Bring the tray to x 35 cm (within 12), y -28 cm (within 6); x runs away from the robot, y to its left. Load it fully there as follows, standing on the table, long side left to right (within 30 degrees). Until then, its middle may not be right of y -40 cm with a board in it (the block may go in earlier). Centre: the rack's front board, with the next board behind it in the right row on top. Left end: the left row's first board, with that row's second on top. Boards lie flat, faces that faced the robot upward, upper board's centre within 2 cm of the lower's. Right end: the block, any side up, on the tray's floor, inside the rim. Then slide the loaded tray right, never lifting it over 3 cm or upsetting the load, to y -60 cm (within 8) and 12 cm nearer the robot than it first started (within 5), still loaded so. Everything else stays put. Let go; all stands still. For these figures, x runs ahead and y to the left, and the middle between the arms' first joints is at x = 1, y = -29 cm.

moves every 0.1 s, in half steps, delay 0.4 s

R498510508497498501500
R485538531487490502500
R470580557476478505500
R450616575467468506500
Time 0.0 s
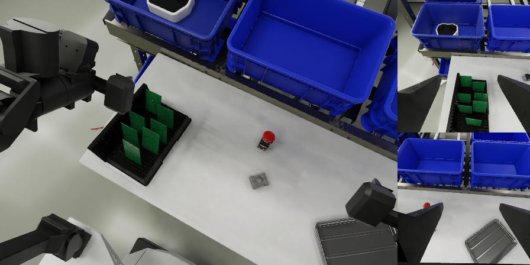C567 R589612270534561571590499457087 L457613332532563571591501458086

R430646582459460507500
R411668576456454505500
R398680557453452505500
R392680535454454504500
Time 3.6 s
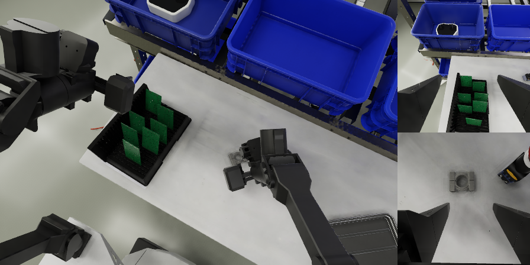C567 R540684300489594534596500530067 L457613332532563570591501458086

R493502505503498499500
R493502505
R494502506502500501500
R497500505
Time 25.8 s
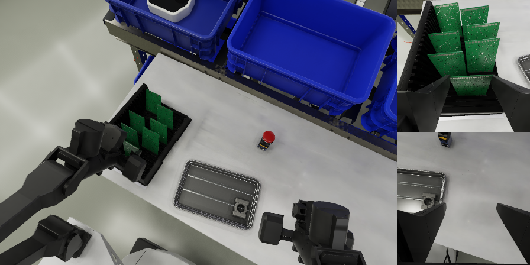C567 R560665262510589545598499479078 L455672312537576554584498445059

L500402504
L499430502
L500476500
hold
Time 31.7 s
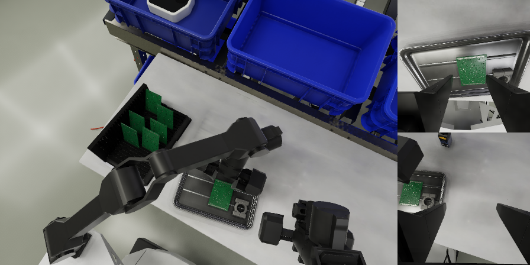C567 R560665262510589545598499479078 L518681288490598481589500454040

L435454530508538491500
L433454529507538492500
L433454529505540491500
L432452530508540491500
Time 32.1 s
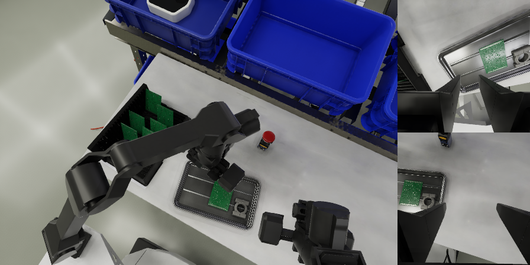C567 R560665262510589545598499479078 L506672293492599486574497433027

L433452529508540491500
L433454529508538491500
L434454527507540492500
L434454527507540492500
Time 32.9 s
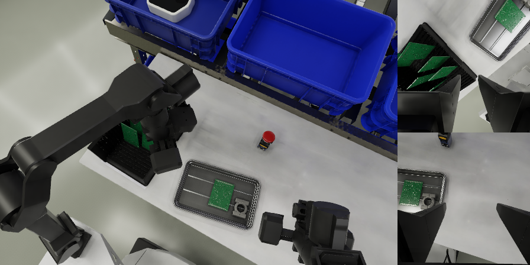C567 R560665262510589545598499479078 L480653306501600497528496404027

hold
hold
hold
hold
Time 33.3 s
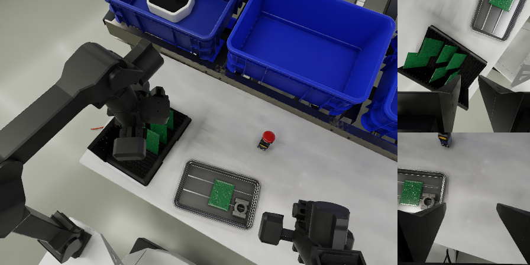C567 R560665262510589545598499479078 L468645311507600499503498400027

L499502502
L495506509500506500500
L489512515500514500500
L482520520499522502500
L476526526497526501500
L472530528497530501500
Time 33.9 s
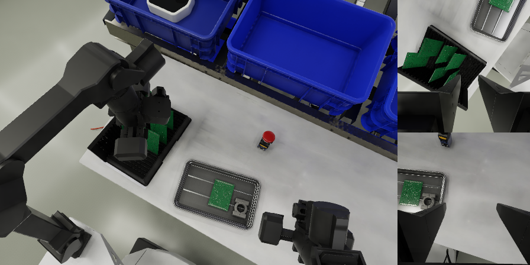C567 R560665262510589545598499479078 L468645311506600498503498400027

L469534531496532500500
L465536529496534500500
L464536528496534500500
L463534525497534498500
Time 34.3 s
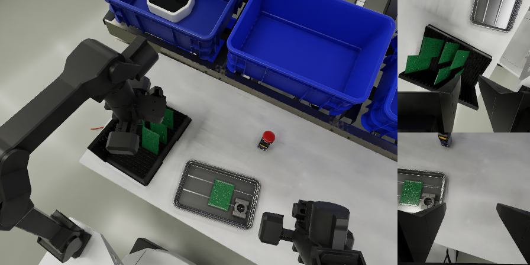C567 R560665262510589545598499479078 L465648314506600496491497400027

L466530524497532498500
L468528521498528496500
L473524515498524496500
L479518509497518498500
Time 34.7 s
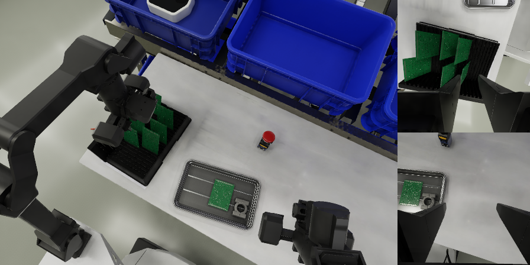C567 R560665262510589545598499479078 L458655320505600492468494405027

L487512506498510499500
L496504502
hold
hold
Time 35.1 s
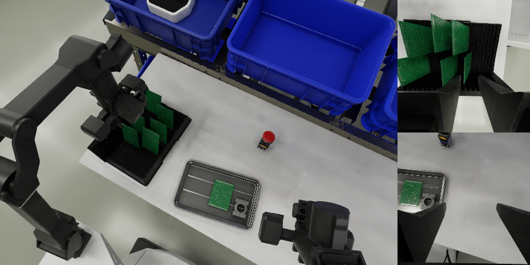C567 R560665262510589545598499479078 L451661325506599488449493414027

hold
hold
R498500503501498498500
R493498512505494499500
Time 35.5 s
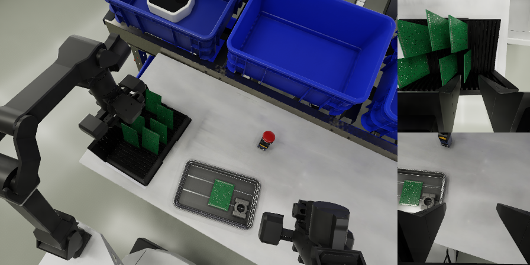C567 R560665262510589545598499479078 L450662325506599487446492416027

R484494528510488499500
R473492540515482497500
R464488551521476496500
R455484559526472494500
R445480563529468494500
R437476563532466493500
R428468562536464493500
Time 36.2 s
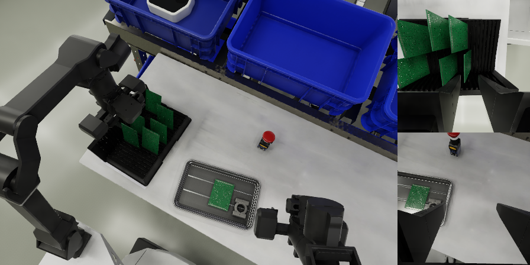C567 R557664268507584553599499489078 L450662325506599487446492416027

R421464558538462494500
R416460551541462493500
R411454543542462492500
R409450534542464492500
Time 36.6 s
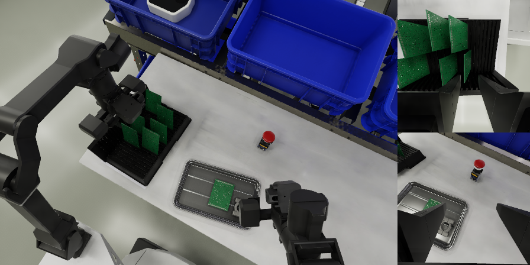C567 R545660281496571570599495511078 L450662325506599487446492416027

R410450525542464494500
R414452513542466494500
R417452503540470495500
R425454499537474496500
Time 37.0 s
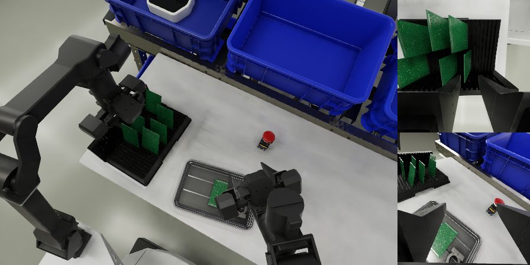C567 R530653291481553583594486531078 L450662325506599487446492416027

R433460492532478496500
R444464489529482498500
R454472488522484499500
R469480489517488498500
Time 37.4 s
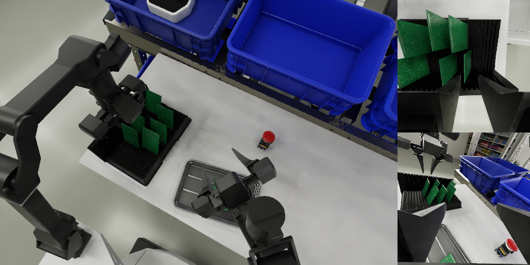C567 R511642294460526588583469547078 L450662325506599487446492416027

R483488493510494499500
R492494498
hold
hold
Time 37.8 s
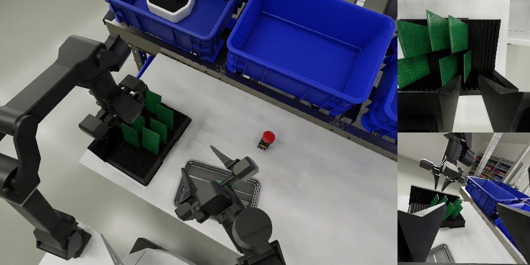C567 R500635293449511585576459551078 L450662325506599487446492416027

hold
hold
hold
hold
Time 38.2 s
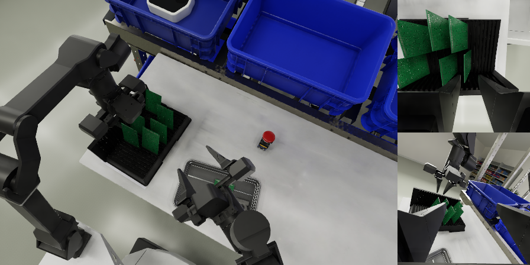C567 R498634292447509585574457551078 L450662325506599487446492416027

L501512498
L502524501
L503532499
L504530500
L504530500
L504528500
L504526500
L504520498
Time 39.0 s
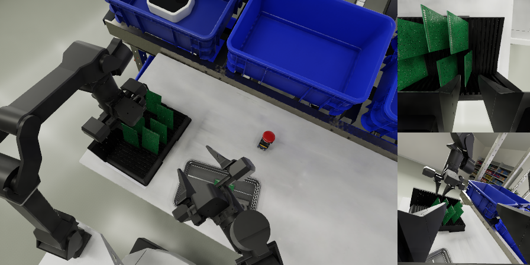C567 R498634292447509585575457551078 L450667325506599487446492416027

L498514492500498500484
L494512487500498500484
L493510484500500500495
L493510484
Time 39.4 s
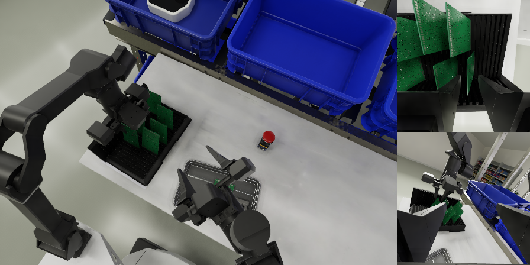C567 R498634292447509585575457551078 L451672325506599487446492416027

L494508487
L496506491
L498502496500500500489
L498500499500500500489
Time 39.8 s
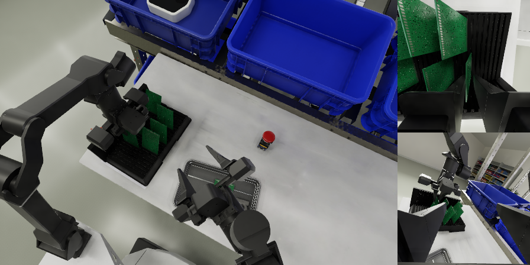C567 R498634292447509585575457551078 L450674322506599487447492416012

hold
hold
hold
L498476499
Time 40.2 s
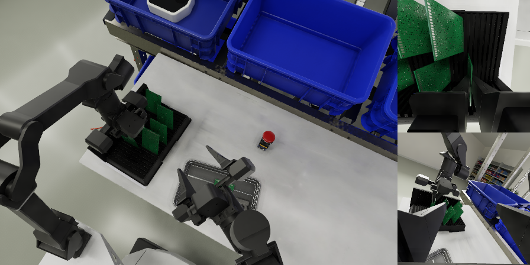C567 R498634292447509585575457551078 L449675321506599487447492416001

L499450497
L498460499
L500488500
hold
hold
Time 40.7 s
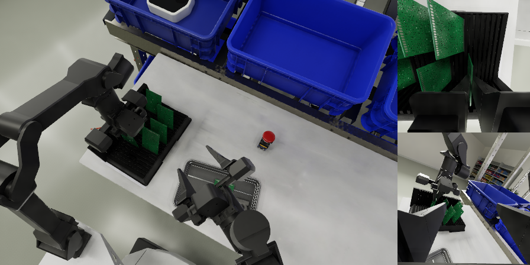C567 R498634292447509585575457551078 L449672321506599487447493416001

hold
hold
L482474471
L462446441
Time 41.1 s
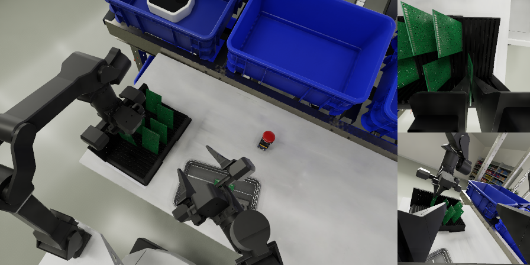C567 R498634292447509585575457551078 L449669321506599487447492416001

L494442450499484497499
L537454468496468491499
L560460479494460487499
L559460478494462487499
L559460478494462487499
L559460478494462487499
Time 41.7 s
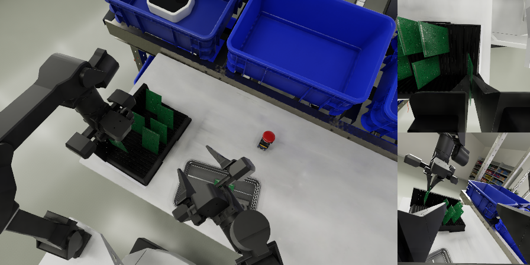C567 R498634292447509585575457551078 L447660313508599487452492413001

L560458479495462485499
L559458478494462487499
L559458478494462487499
L558458480495462488499
